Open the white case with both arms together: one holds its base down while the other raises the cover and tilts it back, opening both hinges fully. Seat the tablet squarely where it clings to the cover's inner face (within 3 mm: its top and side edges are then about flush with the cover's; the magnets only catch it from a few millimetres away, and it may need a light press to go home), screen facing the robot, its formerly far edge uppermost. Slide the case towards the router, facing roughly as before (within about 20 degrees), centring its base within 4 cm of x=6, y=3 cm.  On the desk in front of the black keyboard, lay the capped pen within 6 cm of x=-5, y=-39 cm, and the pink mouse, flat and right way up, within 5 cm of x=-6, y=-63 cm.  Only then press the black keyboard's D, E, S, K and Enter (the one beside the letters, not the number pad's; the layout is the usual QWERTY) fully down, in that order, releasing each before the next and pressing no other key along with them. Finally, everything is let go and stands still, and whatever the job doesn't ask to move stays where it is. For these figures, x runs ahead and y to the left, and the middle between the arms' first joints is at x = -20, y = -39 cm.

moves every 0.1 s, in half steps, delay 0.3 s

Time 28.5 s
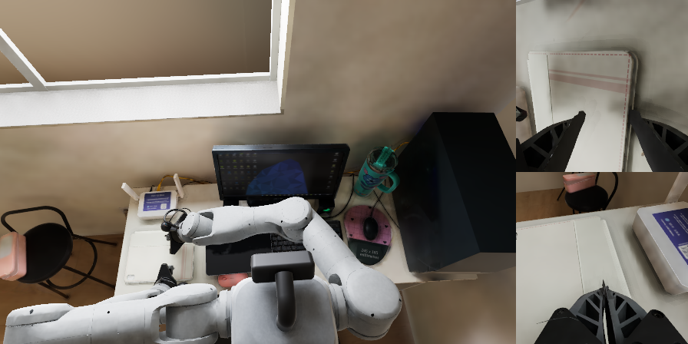C561 R410782335436576513519500598000e528707324 L421788302493585552509553416055e395660250

L459494486
L451494484496500501500
L438496484
L432496489496500501500
L429496488494500502500
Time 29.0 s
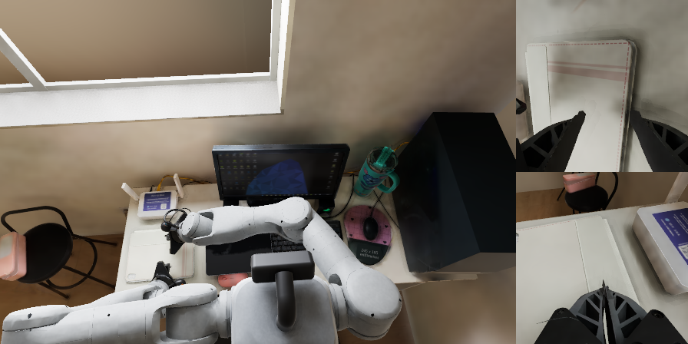C561 R410782335436576513519500598000e528707324 L417787302494587550512550414055e397657249

L430494490494498502500e509478508
L446496491e506484511
L460498490
L480498493
L492498496
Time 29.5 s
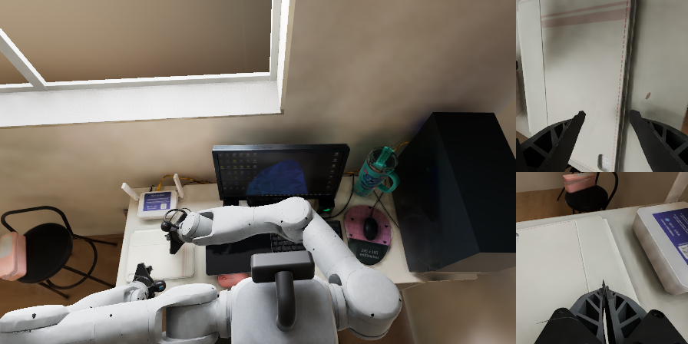C561 R410782335436576513519500598000e528707324 L401786300494588546513547413055e399652248

hold
hold
R502510499 L497504502489504498500
R503520498500500497500 L495506504479506498500
R506530495499500496500 L491506514476508498500
R506532495498500494500 L494508515472510496500
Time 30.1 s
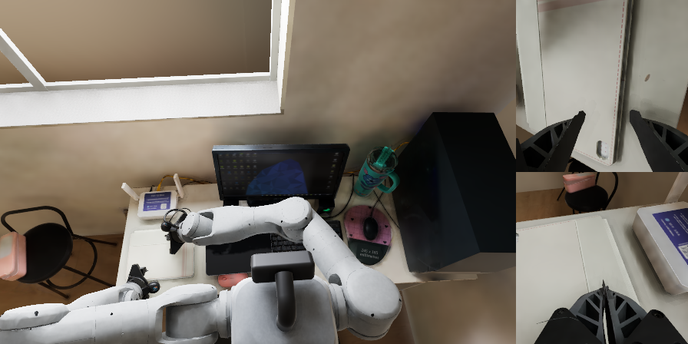C561 R410782335436575513519500598000e528707324 L398787298494590544512544411055e399651249

R509530498 L496506518480508497500
R507522500e503526490 L499506516489504498500
R511520502499500496500e506526491 L503506508492500499500
R516518501498502494500 L503504508494500499500
R518522501500502493500 L502504509
